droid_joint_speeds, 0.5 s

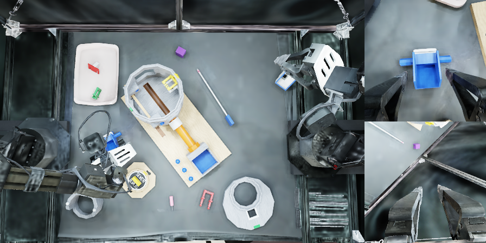R joints -37 -38 23 3 60 -103, 179 -220 350, 39 57 -72, 26 68 68, 24. L joints -18 10 37 25 69 -152, 6 229 35, 50 26 -82, 49 -87 2, 61. Camera 7 6 846, 10 -2 -99, 0 -100 2

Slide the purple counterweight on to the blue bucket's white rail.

[0.00, 0.00, 0.00, 0.00, 0.00, 0.00, 0.59, 0.01, 0.01, 0.01, 0.01, -0.02, 0.00, 0.01]
